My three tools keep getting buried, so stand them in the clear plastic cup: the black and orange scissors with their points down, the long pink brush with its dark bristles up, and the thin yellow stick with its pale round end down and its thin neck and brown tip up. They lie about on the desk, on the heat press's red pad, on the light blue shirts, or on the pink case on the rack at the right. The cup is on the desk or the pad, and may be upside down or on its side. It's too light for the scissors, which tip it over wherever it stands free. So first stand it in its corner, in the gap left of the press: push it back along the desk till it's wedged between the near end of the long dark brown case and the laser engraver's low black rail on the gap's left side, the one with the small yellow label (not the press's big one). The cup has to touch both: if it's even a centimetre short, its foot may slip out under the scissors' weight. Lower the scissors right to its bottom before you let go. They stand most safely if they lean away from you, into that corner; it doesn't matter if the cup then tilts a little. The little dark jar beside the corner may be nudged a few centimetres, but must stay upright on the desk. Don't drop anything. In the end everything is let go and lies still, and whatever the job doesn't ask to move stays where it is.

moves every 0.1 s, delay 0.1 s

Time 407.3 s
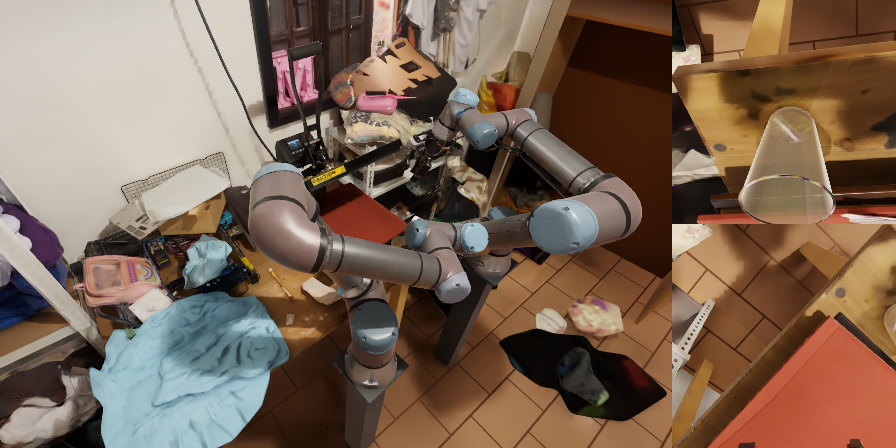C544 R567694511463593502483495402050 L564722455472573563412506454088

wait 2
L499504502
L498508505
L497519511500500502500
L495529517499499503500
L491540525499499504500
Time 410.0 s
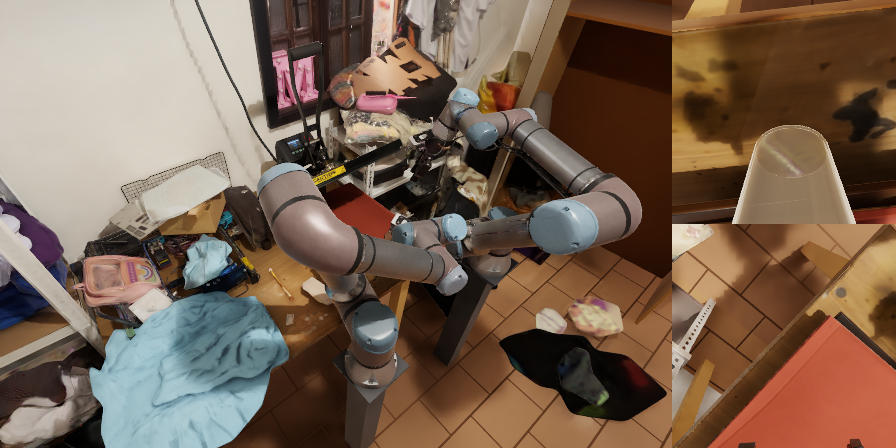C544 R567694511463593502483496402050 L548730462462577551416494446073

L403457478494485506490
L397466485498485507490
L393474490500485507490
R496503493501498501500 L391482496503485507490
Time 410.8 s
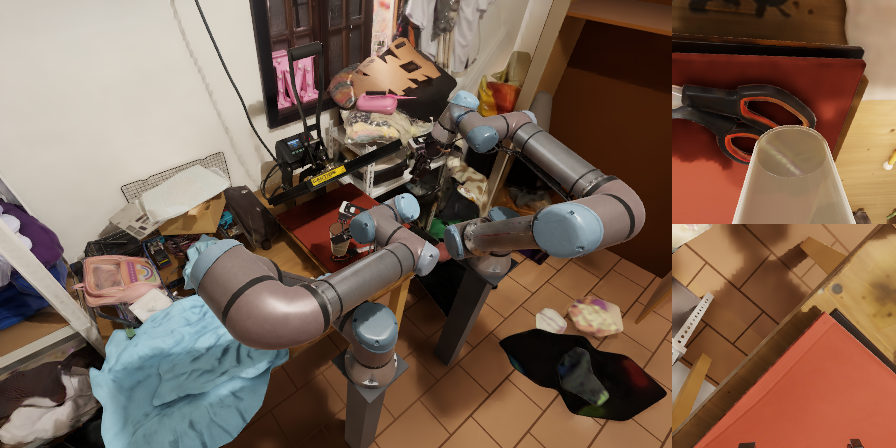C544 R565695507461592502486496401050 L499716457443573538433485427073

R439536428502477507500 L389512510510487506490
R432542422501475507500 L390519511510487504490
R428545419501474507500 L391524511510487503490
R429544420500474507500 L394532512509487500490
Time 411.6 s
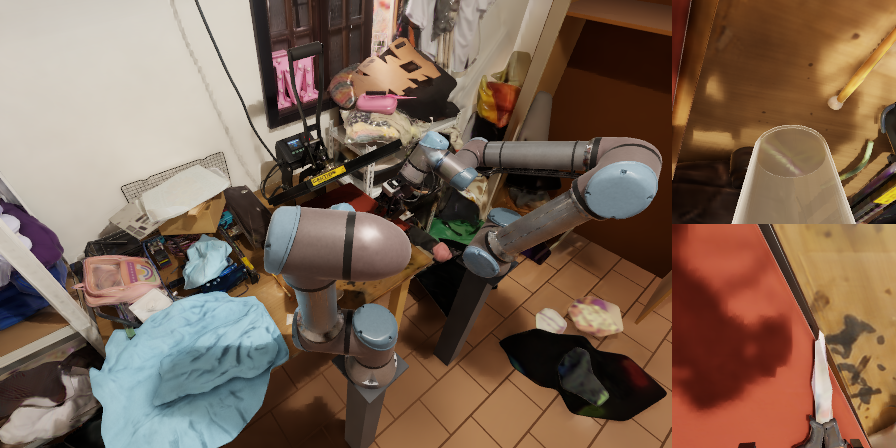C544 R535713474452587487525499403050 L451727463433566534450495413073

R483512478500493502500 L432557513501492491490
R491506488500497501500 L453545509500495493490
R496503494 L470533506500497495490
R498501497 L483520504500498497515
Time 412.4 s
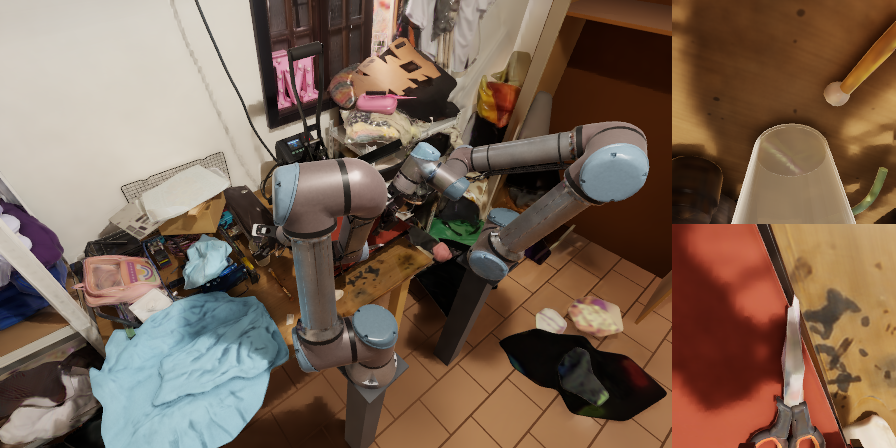C544 R529717466451586484532500405050 L431744467437572529458500409081

L509489496
L519479491
L529471487
L534472483501500499490
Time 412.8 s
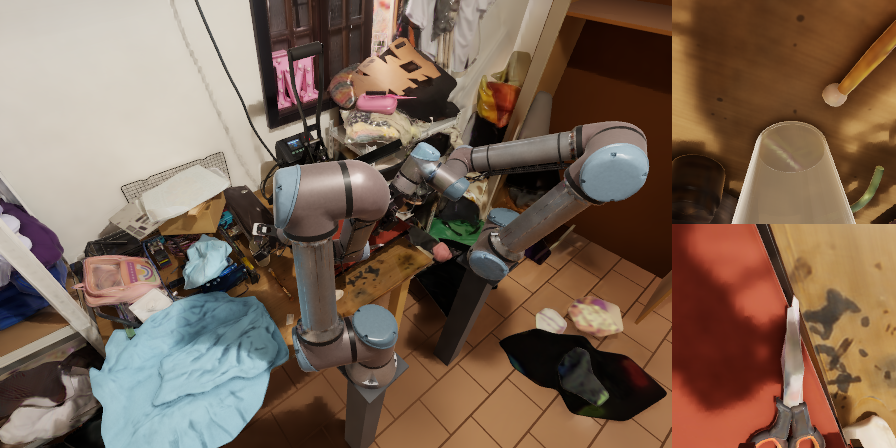C544 R529717466452586484532500405050 L433741466437572529458500409088

L537477482501501498490
L534490482502501497465
L531502484502502496465
L524512487502502495460
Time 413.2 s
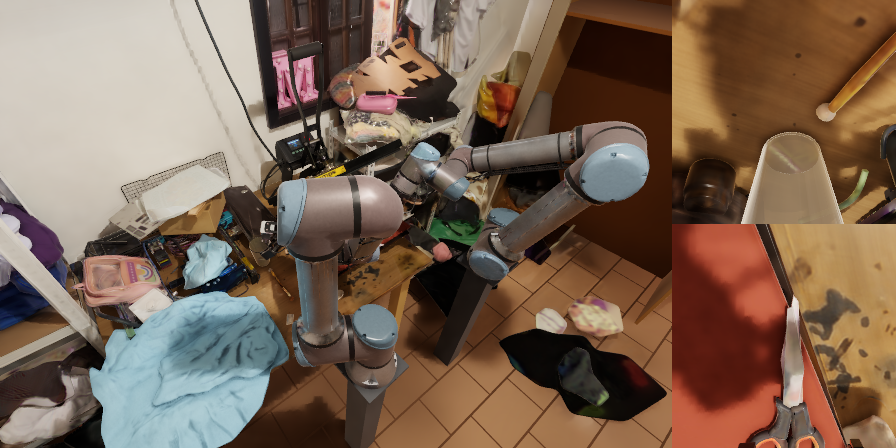C544 R529717466452586484532500405050 L441737462439573530457501410079

L519518490503502495460
L510520496503502496460
L502520500504502497460
L497516503503501498465
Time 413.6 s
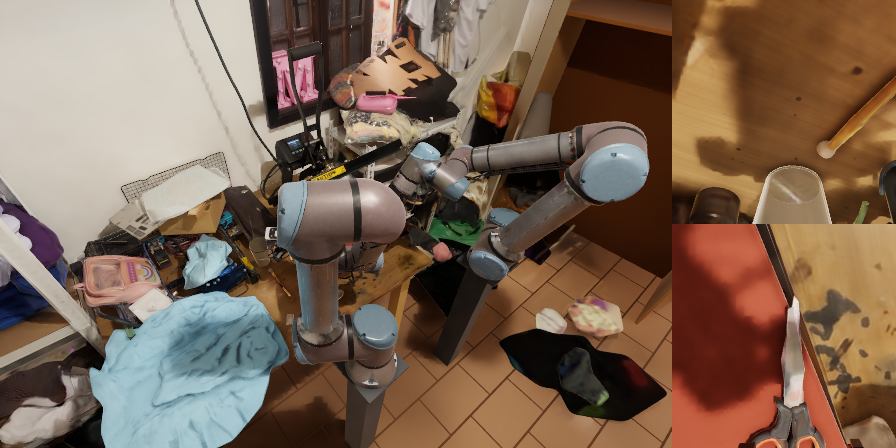C544 R529717466452586484532500405050 L446740460442574533456505410041

L494512503503501499470
L495507503502501499479
L496504502501500500492
L498502501
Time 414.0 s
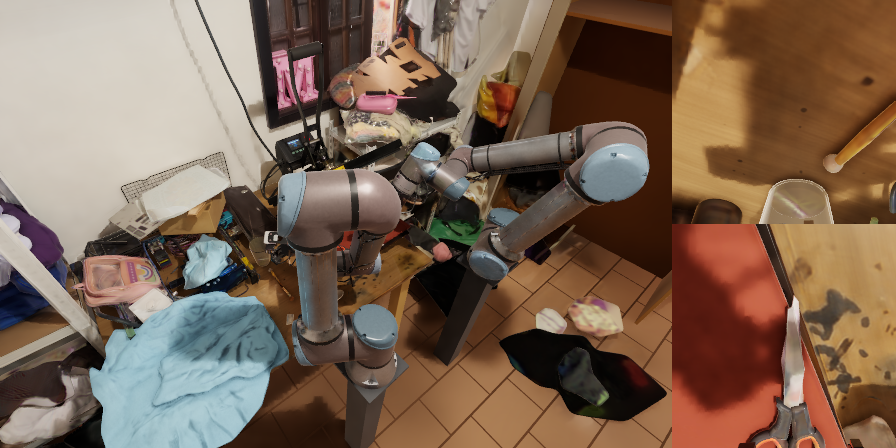C544 R529717466452586484532500405050 L445743460443574535455508411009

hold
hold
hold
hold
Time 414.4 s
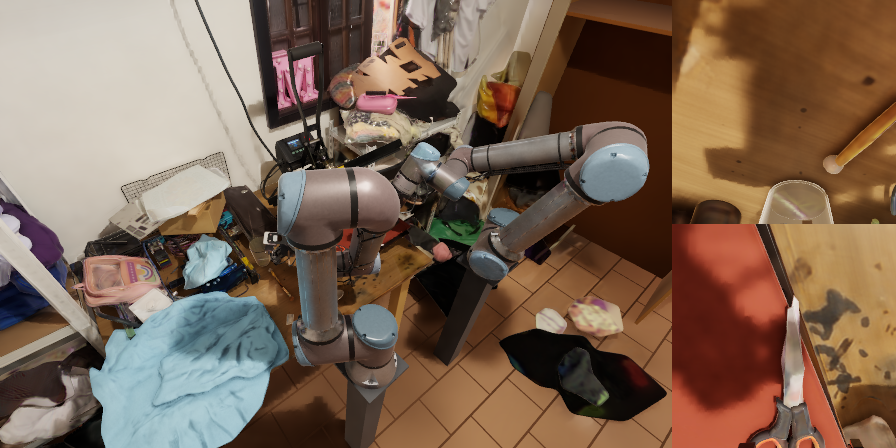C544 R529717466452586484532500405050 L444744461443574535456508411008

hold
R499505500501500499500 L500504501499500499500
R498511500 L499509501499500498500
R495525499501500496493 L496517503498499496500
R492539498502500495493 L492525505497498494500
R488550496502500493489 L484525509497498494500
R485558495502500493489 L477524512497498495500
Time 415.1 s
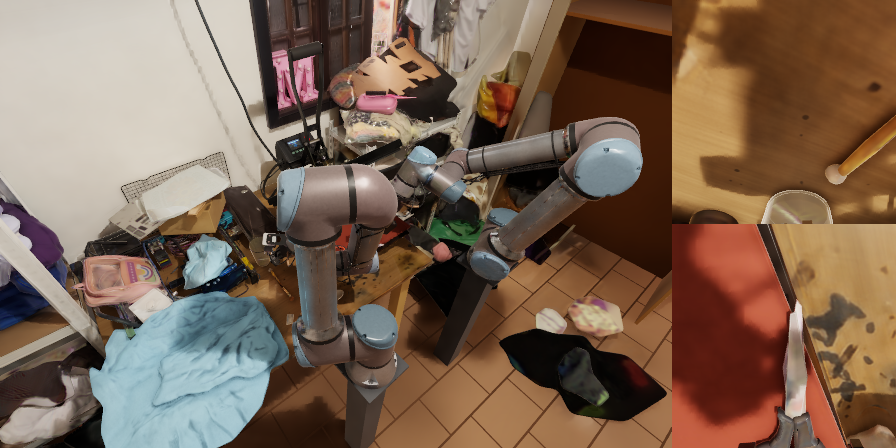C544 R528722466453587485532500405047 L443747461445576534457508410008

R485555495502500493492 L470517514498499496500
R485549495502500494494 L464511516
R489537496501500496500 L464506516
R492526497 L465503515
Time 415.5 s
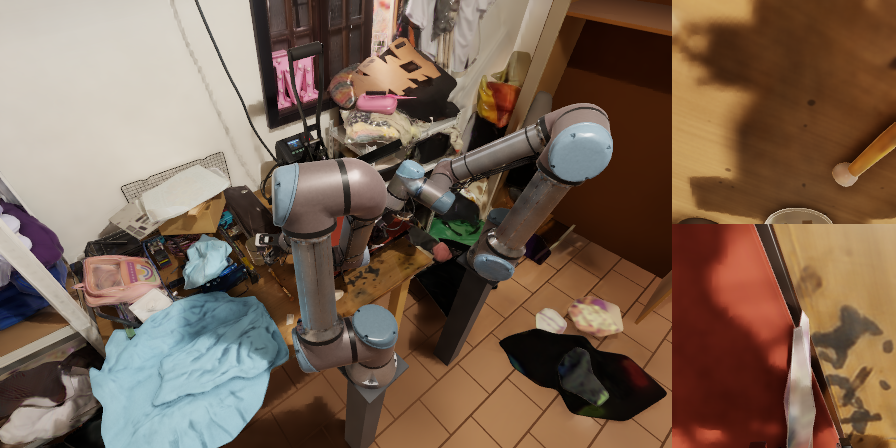C544 R524735465458590486532500405038 L437752465447579531458508410008

R495516498501500499463 L471502512
R497509499501501499463 L476501510
R498505499500501500463 L483501507
R499503499 L488501504
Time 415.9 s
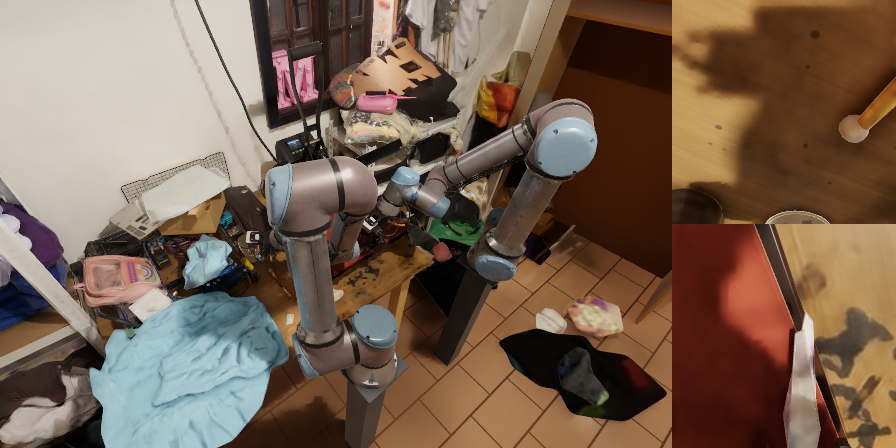C544 R523739464460591487532500405031 L429752468447579531458508410008

R500502500500500500475 L492501502
R500502500500500500484 L495501501
R501500499500500499484 L501495498500500501500
R501497499500500499484 L506490496501500503500
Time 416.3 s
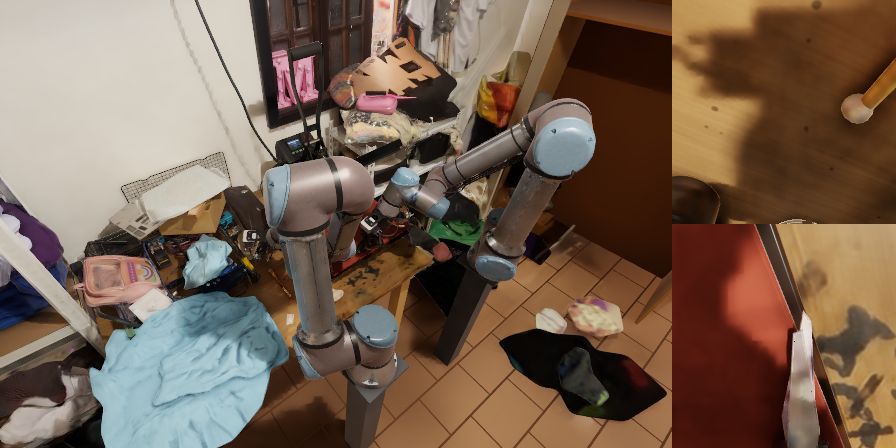C544 R522740464459590487531501405016 L427752469447579532458508410008

R501492499 L516472492503500506500
R501486500 L524455489505500509500
R500484501 L529438487507500511500
R499484501 L531427486508500513500
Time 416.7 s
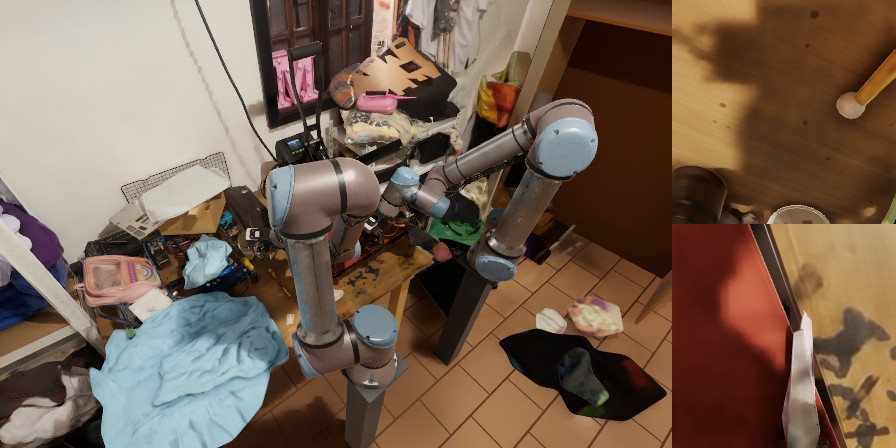C544 R523739464460591487531500405016 L430746468444576533458508410008

R499488501 L526433487507500511500
R499492501 L521443489506500510500
R499495501 L514462492504500506500
R499496501 L509477495502500504500
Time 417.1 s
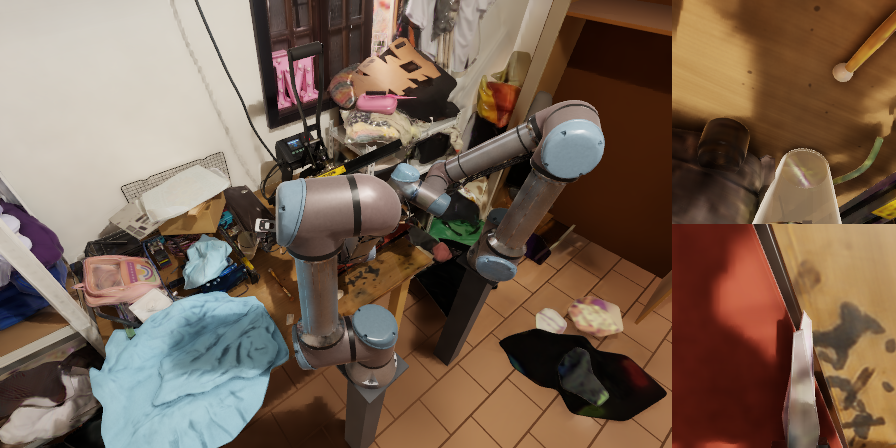C544 R523736464460591487531500405016 L436730465437568537457509410008

R499497501 L505488497
L503494498
L501498499
hold
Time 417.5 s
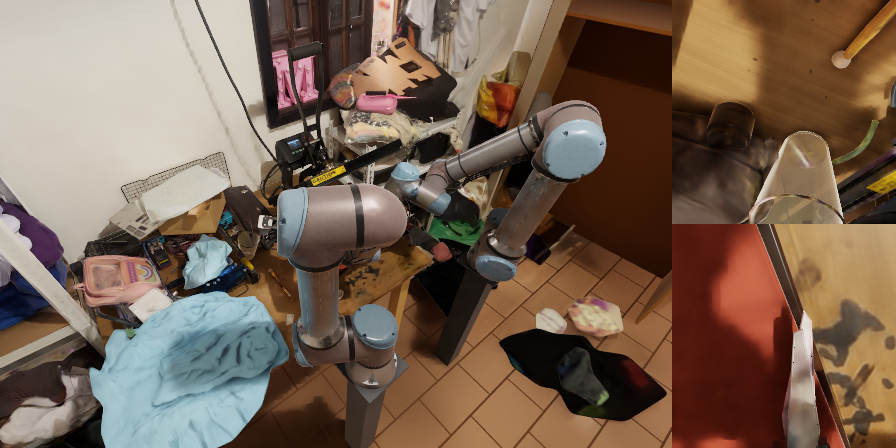C544 R522735464460591487531500405016 L438726464435566538457509410008

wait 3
R504500501496502501490
R507498502492504502490
R515495505482509505490 L508499501502501498500
R522491509472514507490 L515498503503501496500
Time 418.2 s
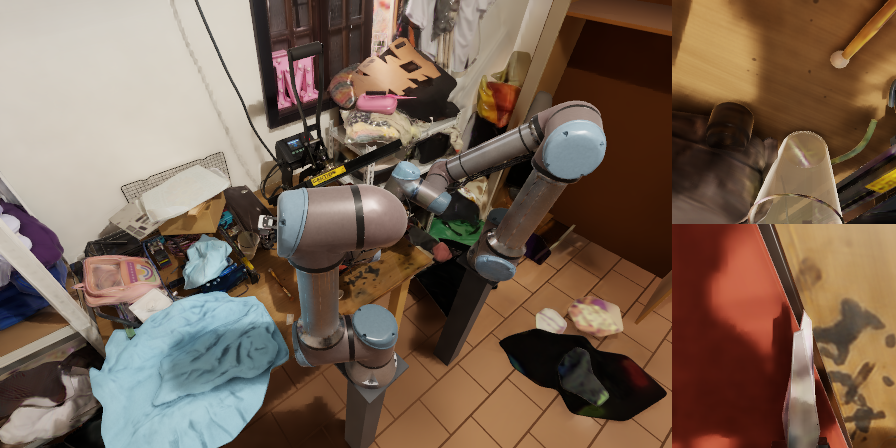C544 R523735465459590485530498405016 L438726464435566538457509410008

R528487515462519508490 L536495508507503490505
R532484519454522509490 L554493513511504486505
R533481524449523509490 L574489518514506480513
R532478528445524509490 L588486522517507476513
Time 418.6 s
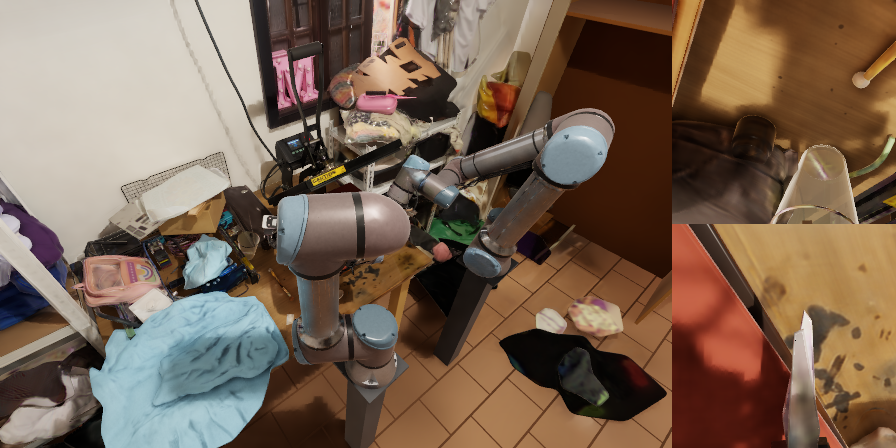C544 R529732468452581467518472406016 L445725466440568543456517412010

R530476533443523508490 L598484524517508472518
R528474536442522508490 L603482526517508470517
R528473540441520507490 L606481526517509469520
R527471543440519507490 L607480527517508468518
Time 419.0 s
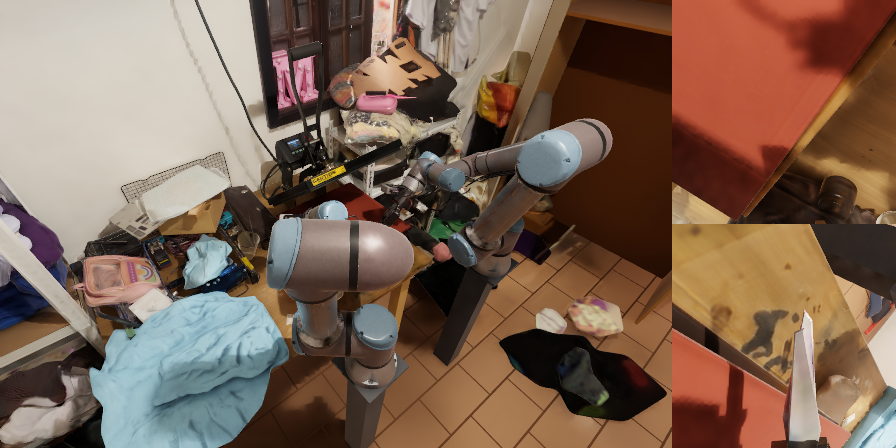C544 R537728475441557444504432427016 L468721472458571556456539419025

R528470546438516506490 L608479527517508468521
R529470548437514506490 L608478527516508468518
R531470550436510505490 L608477527517509468520
R532471551436507505490 L608477526517509467518
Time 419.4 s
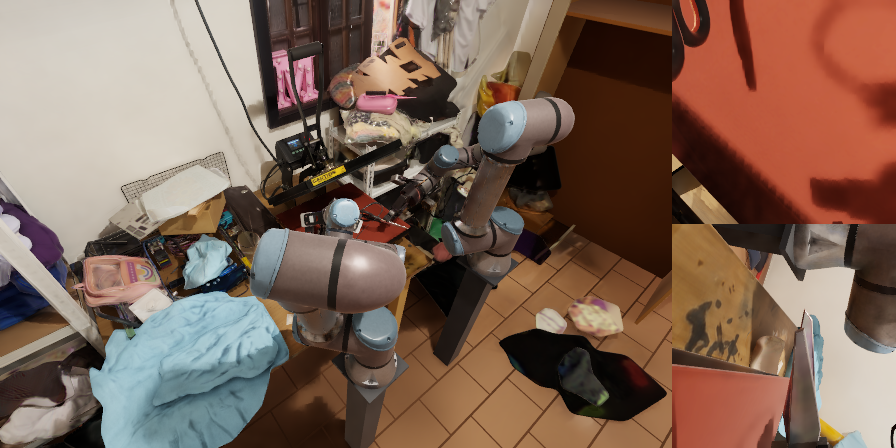C544 R544722486431523432500405469016 L493716479481570569464560429043

R532473550439504505490 L608477526517509467517
R532475549442501506490 L608478526516509467515
R527480541452499505490 L603479524515509469510
R522485534462498505490 L597480523515509471507
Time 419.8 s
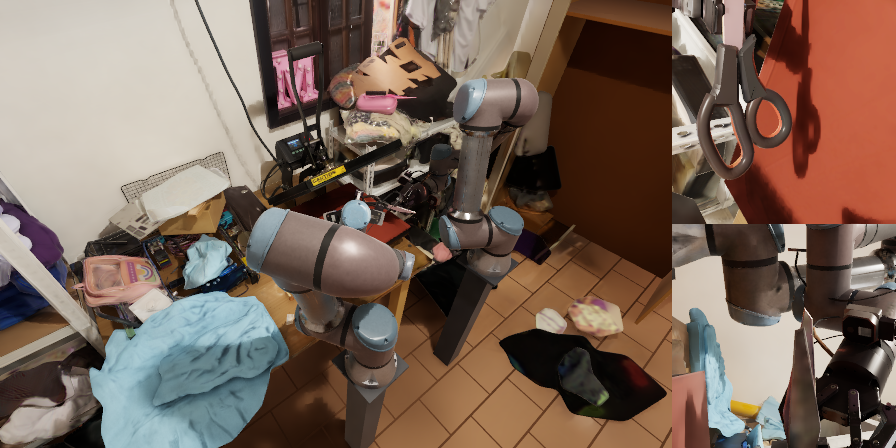C544 R552716497428485433502402519016 L519711486505561579478578442059

R515490523475499503490 L579484518512508476500
R509494514485499502490 L562487514510506481500
R505497507492500501490 L541491508506504488500
R503498503496500501490 L525494505504503492500
